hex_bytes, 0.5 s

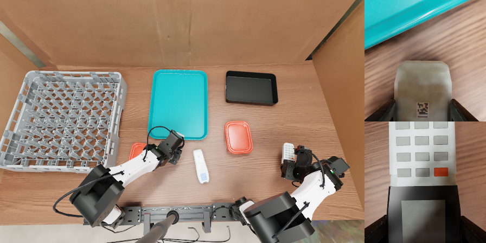R 438 837 121, 6 94 32, 98 1 -21, 53. L -52 920 212, 18 94 28, 88 -2 -47, 44. Camera 945, -1 93 37, 100 1 0

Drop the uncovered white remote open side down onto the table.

8018058047F28117F3DD78057FF7FE7FE802804FFF
